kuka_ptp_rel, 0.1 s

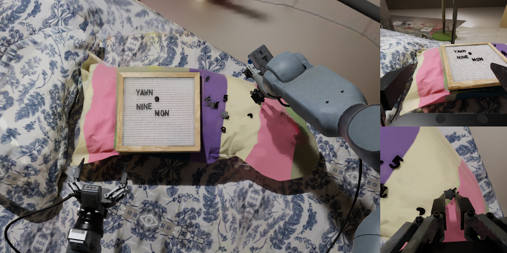R joints 18 72 -104 49 105 -35 -5, 634 -183 60, 21 6 -98, 56 -82 7, 15. L joints 95 -78 -29 -102 -10 -9 2, 430 217 161, 97 -12 -23, -12 -99 2, 101. Camera 111 12 1365, 32 0 -95, -1 -100 0

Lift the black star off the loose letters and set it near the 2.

R: PTP_REL {A1 0.74, A2 0.51, A3 -1.70, A4 0.16, A5 1.11, A6 0.62, A7 -0.19}
R: GRIP(12.0)
